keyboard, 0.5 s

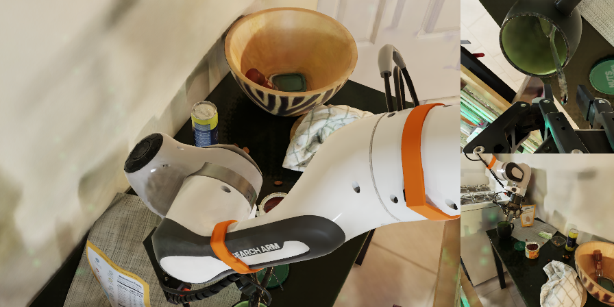R 37 895 436, 44 89 -11, -36 29 89, 32. Camera 1049, 0 78 62, 100 0 0

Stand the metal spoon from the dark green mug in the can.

> d3 f5 s1 x1
